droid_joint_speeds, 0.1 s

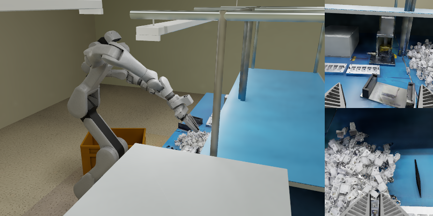R joints 68 -44 -144 -115 141 7 -39, 646 -161 158, 63 7 -77, 0 -100 -10, 13. L joints 127 -15 -6 -163 2 16 -17, 337 260 199, 93 0 -36, 1 -100 2, 119. Camera 993 -1658 848, -33 88 -34, 94 35 0

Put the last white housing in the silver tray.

[-0.04, -0.47, -0.02, 0.01, -0.42, -0.22, 0.11, 1.00, 0.00, 0.00, 0.00, 0.00, 0.00, 0.00, 0.00, 0.01]
